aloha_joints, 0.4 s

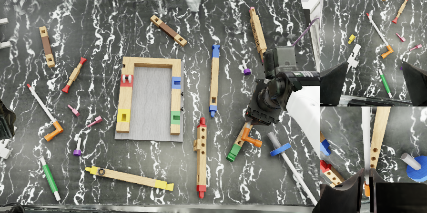R joints 5 96 66 -49 4 26, 304 -278 80, 20 -5 -98, -38 -93 -3, 9. L joints 9 46 56 -51 2 -4, 226 330 237, 75 9 -65, 17 -98 6, 90. Camera 61 -27 803, 34 0 -94, 4 -100 2
[0.156, 0.804, 0.984, -0.888, 0.035, -0.066, 1.00, 0.087, 1.674, 1.154, -0.861, 0.071, 0.455, 0.09]

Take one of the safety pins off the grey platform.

[0.156, 0.804, 0.984, -0.888, 0.035, -0.066, 1.00, -0.074, 1.657, 1.070, -0.771, 0.109, 0.364, 0.00]
